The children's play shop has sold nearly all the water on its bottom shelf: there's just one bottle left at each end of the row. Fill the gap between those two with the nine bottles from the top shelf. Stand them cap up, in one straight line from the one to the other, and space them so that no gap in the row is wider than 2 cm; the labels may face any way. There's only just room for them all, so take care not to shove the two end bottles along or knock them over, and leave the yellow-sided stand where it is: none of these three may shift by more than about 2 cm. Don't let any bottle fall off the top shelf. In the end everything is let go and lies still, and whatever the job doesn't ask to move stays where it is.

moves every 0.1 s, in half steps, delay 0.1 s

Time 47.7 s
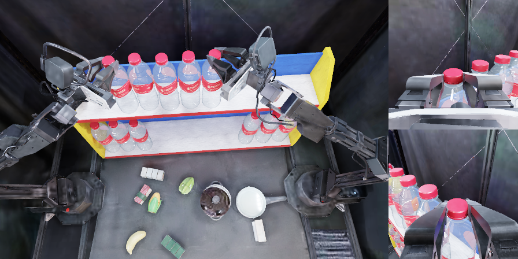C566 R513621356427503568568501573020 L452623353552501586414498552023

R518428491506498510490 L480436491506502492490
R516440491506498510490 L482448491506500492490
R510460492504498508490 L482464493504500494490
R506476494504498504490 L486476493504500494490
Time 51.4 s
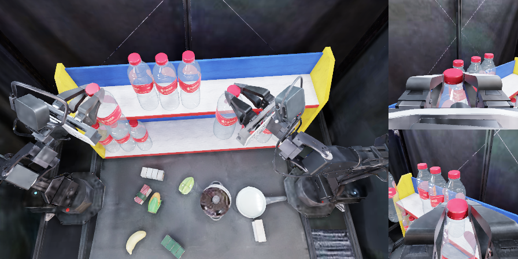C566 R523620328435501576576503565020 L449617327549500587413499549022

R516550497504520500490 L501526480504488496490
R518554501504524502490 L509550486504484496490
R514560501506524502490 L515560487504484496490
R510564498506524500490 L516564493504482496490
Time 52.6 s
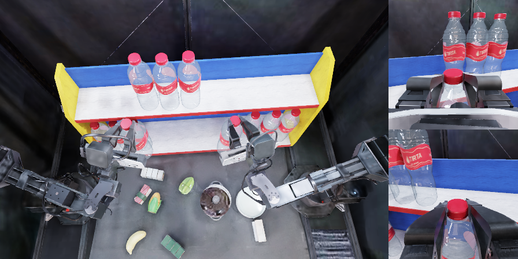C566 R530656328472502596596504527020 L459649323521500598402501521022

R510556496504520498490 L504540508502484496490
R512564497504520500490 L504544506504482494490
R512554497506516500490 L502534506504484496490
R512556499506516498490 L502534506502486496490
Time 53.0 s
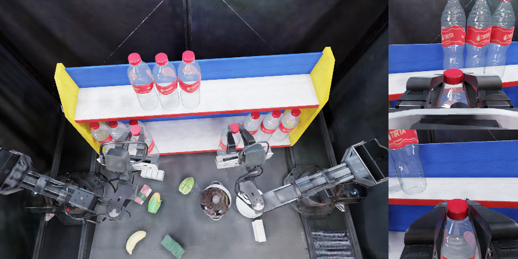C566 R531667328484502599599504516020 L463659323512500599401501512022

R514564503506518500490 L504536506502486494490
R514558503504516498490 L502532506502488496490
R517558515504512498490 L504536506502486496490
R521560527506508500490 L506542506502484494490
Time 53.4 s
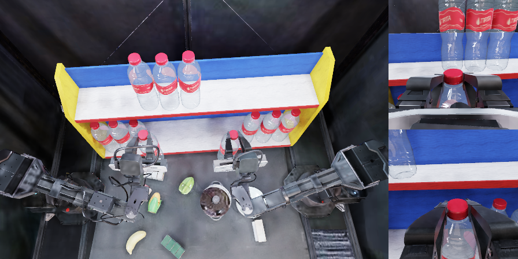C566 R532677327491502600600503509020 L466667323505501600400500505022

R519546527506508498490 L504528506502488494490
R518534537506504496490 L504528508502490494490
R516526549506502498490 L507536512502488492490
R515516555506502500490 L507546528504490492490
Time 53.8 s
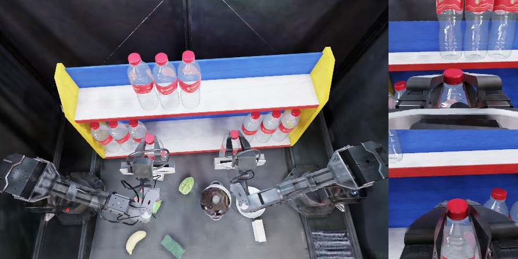C566 R534687332494502600600502506020 L468677324499501600400500499022

R517500557508502500490 L502546542504494494490
R512492537508500502490 L494526538504496494490
R512486533506500502490 L484510549
R512484533506500504490 L477498557504500496490
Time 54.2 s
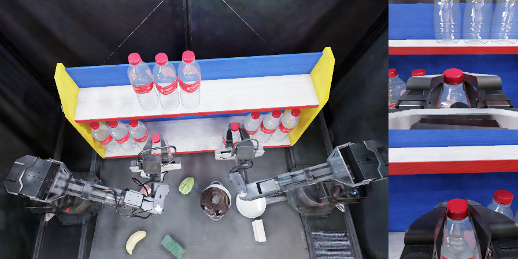C566 R536690341495502600600501505020 L470687329495501600400501495022

R513482525506500502490 L478488547504500496490
R515484529506502502490 L474478547504500492490
R513484527508500502490 L474470541506500490490
R513484523508500502490 L476468535506500490490
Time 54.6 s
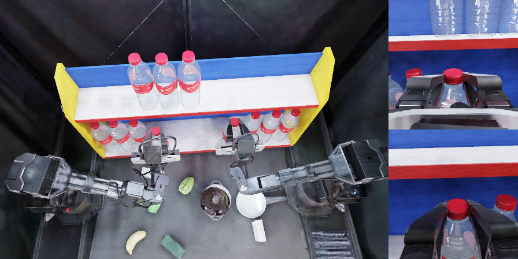C566 R536690345494502600600501505020 L469691337495501600400499495022

R515484523506502502490 L474468533506500492490
R513484519506502502490 L477470529506500492490
R511484519506500502490 L479468527506500490490
R511482515508500502490 L479468521506500490490
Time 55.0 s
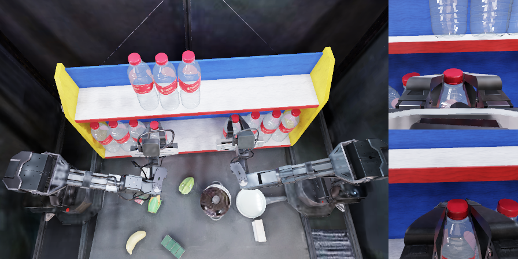C566 R537690349495502600600501505020 L467691343495501600400498495022

R511486513508502502490 L479470517506500492490
R511486513506502504490 L479472517506500492490
R511492513506500502490 L481474517506500492490
R511492515506500502490 L479474517504500490490
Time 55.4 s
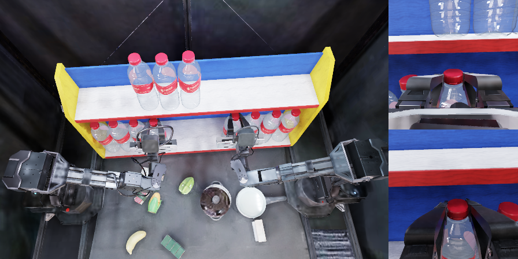C566 R537690351495502600600501505020 L467692346495501600400498495022

R510490510506500502490 L481472513504500490490
R510486506506502502490 L484470507506500492490
R510484504508502502490 L484468503506500492490
R510484502508502502490 L486468501506500492490
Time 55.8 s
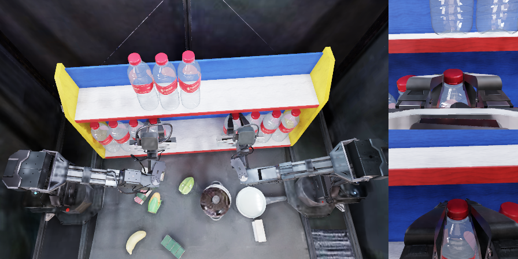C566 R537691352494502600600502506020 L466692348495501600400499495022

R508484502506502502490 L486468501506500492490
R510486502506502502490 L484468501506500492490
R510486502506502502490 L486468501506500492490
R510486502506502502490 L486468501506500492490
R508484502506502502490 L486466501506500490490
R510494504506502500490 L488474501506498490490
R512504505506502500490 L490482504506498490490
R510516504504502496490 L490494504504498494490
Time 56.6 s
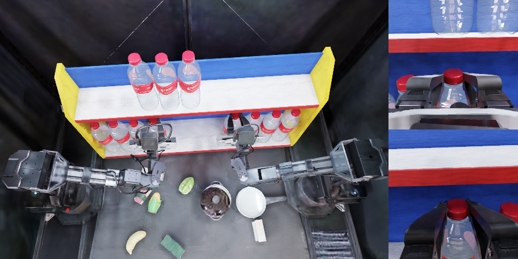C566 R537691352495502600600502505020 L466692348495501600400500495022

R508522504502500494490 L490504504504498498490
R506514502504500496526 L490498502502500498524
R508508502504502496526 L488492501502500498524
R508506500502502496521 L488484499504498496520
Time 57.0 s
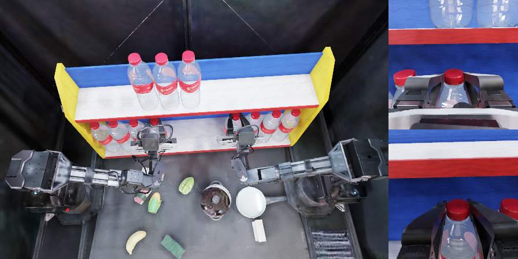C566 R537693352494501600600501506032 L466695348495501600400500495033

R510506498502502496505 L486486497
R511506479 L489484471
R510504458 L495484448
R511500440 L494486422
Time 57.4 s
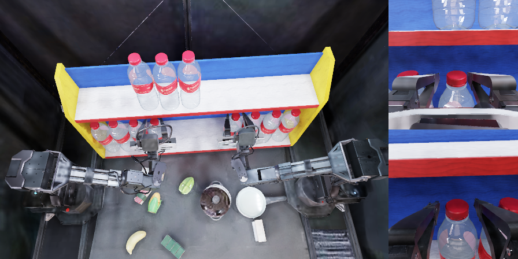C566 R538693351495501600600501505045 L465694347493500600400500493045

R509498432 L492486412
R511496444 L488488425
R504476456502496498500 L473496431498500496500
R498462464502492498500 L459502432
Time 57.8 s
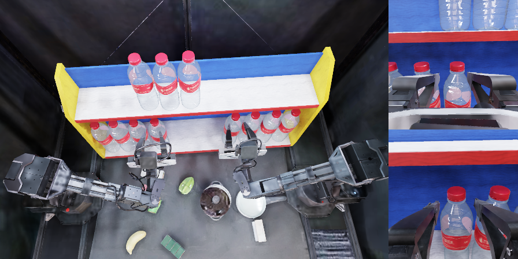C566 R538693341494501600600500506045 L465694333494499600400499494045

R495452470502490500500 L451506434
R491446480502488500505 L443508435500502498500
R488440489502484500505 L433510441
R486440495502484502500 L433510445
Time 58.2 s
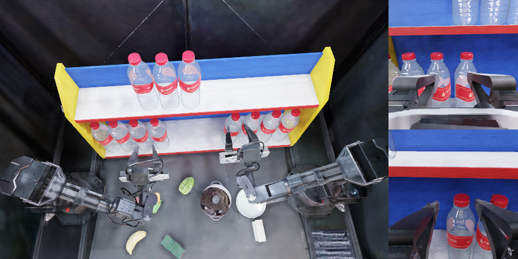C566 R536685337487501599599499513048 L459697322495500600400499495045

R484438497502480502500 L428508448500498500500
R482434501502478500500 L422506452
R486444503502480500500 L432502463
R484438507502478500500 L437490485
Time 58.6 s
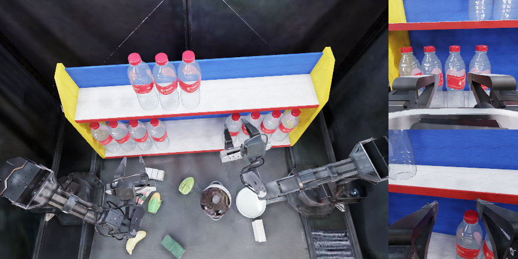C566 R533675337474502596596500526049 L449699313495500600400498495045

R482430509502474500500 L440478505
R488446507502482502500 L453480510
R488444507504480502500 L465474524
R482436507504472498500 L470466541
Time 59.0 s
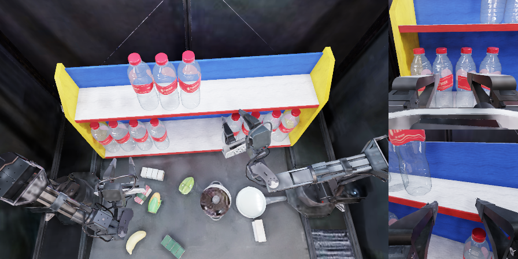C566 R529665338460502592592501540049 L442697313494500600400499494045

R488448507502478500500 L476470535
R488446509502478500500 L482468543
R482442507502476498500 L486466549500500500500
R478430509502470500500 L484474539
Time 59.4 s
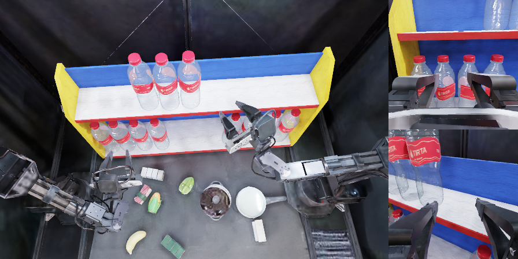C566 R526656338446501584584500554049 L440692319495500600400499495045

R479428511500470502500 L485486521
R477428513500470500500 L490494506
R473430513500470500500 L490496504
R473434513498474502500 L490496504
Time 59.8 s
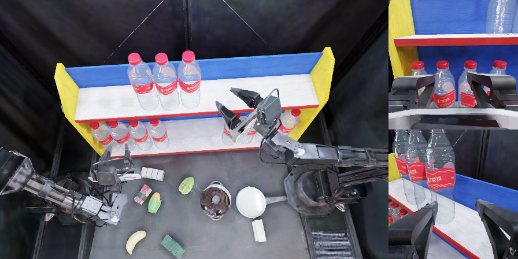C566 R521643340431501573573499569049 L439690322495501600400499495045

R471440511498476502500 L490496504
R471450513498480500500 L490496504
R469460513498482500500 L488496503
R469466513496486502500 L492498504
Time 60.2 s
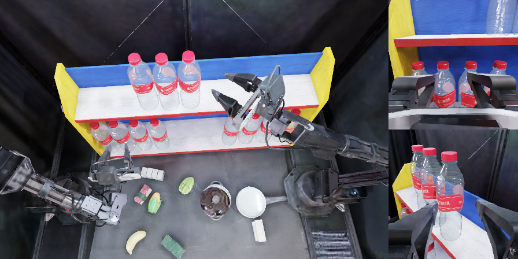C566 R517632342422501562562499578049 L439690322495501600400499495045

R467472512496488502500 L494498502
R469476515496490500500 L496498502
R471480513496492500500 L496498500
R475486513496494500500 L496498500
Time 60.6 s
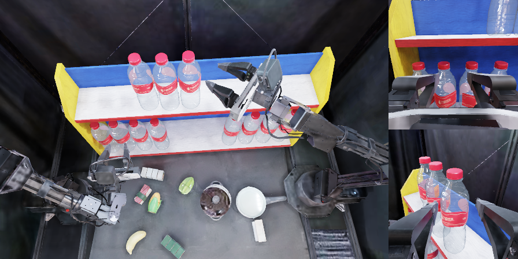C566 R513625344417500556556499583049 L439690322495501600400499495045

R478492509496496500500 L496498502
R480496509
R482498509 L496500500
R483498511
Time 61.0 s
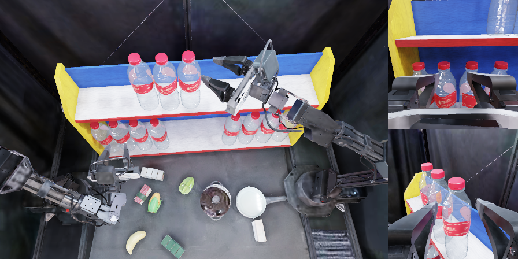C566 R510622346416500554554500584049 L439690322495501600400499495045

R483498511 L496498500
R486500509 L496498500
R490504508 L496500502
R492506506 L496498500
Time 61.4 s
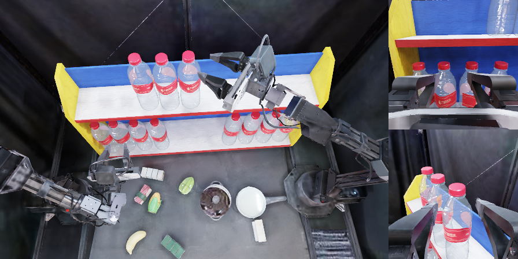C566 R508620347416500554554501584049 L439690322495501600400499495045

R494506504
R496508504
R496510504 L496500502
R496510504
R496510504 L496500500
R494510504 L496500502
R494510504
R496508504
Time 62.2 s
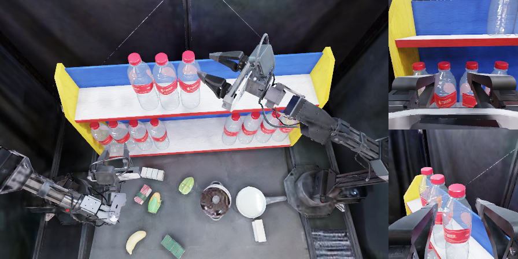C566 R508620347416500554554501584049 L438690323495501600400499495045

R496506504
R496506504
R496506502
R498504502
R498504502
R496506502
R496506502
R496506502
R496506502
R496504502
R498504502
R498506502
R496506502
R498504502
R496506502
R483506511500498498500
R469508519
